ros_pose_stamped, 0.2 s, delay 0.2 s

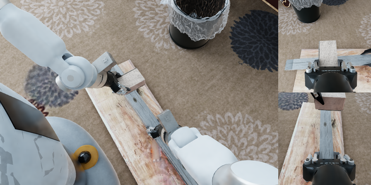R 376 -20 85, 5 50 -87, 99 -10 0, 48. L 379 151 171, 49 -8 -87, -15 -99 0, 59. Camera 156 -204 1128, 23 29 -93, 78 -63 0
right_pose: {position: {x: 0.3762, y: -0.0198, z: 0.0853}, orientation: {x: -0.717, y: -0.647, z: -0.193, w: 0.173}}
right_gripper: {position: 0.0481}
left_pose: {position: {x: 0.3786, y: 0.1515, z: 0.1710}, orientation: {x: 0.964, y: -0.071, z: 0.256, w: 0.021}}
left_gripper: {position: 0.0586}

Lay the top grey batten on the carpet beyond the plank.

right_pose: {position: {x: 0.3773, y: -0.0207, z: 0.0896}, orientation: {x: -0.717, y: -0.649, z: -0.189, w: 0.170}}
right_gripper: {position: 0.0038}
left_pose: {position: {x: 0.3787, y: 0.1514, z: 0.1710}, orientation: {x: 0.964, y: -0.070, z: 0.257, w: 0.021}}
left_gripper: {position: 0.0484}
